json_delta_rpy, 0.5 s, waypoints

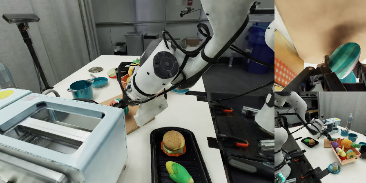R 601 80 58, 54 -43 -72, 55 83 -8, 42. Camera 386 580 431, 24 -84 -49, -97 -26 -4

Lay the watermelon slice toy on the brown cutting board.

{"arm": {"position": {"x": -1.0, "y": -0.6, "z": 0.6}, "rotation": {"roll": -0.1, "pitch": 0.2, "yaw": -0.1}, "grip": 0.86}}
